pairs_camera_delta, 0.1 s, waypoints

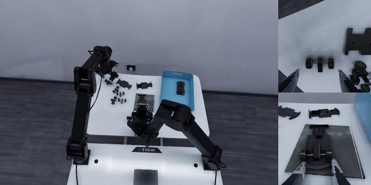R 18 108 1030, 2 -54 84, 100 2 -1, 43. L -208 -88 1118, -2 55 83, 87 43 -26, 62. Camera 938, 1 -54 -84

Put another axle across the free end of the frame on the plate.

R: position x=-1 y=+0 z=+0 rotation rx=-0.2 ry=+0.2 rz=+0.8 grip=-7 | L: position x=+0 y=-1 z=+1 rotation rx=+0.3 ry=+0.1 rz=+0.1 grip=-1
